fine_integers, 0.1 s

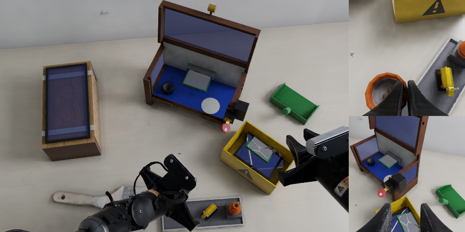R 261 -236 274, 85 22 -48, 24 -97 -1, 30. L 243 -20 88, 36 -53 -77, -83 -56 0, 6. Camera 4 33 950, 44 -6 -89, -13 -99 0
26109,-23571,27437,-25704,-3102,-15303,3028,24276,-2000,8784,23732,-12699,8542,626

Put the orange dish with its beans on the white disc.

26130,-23592,27433,-25708,-3083,-15308,3092,27080,-2717,9705,22895,-13798,8396,0
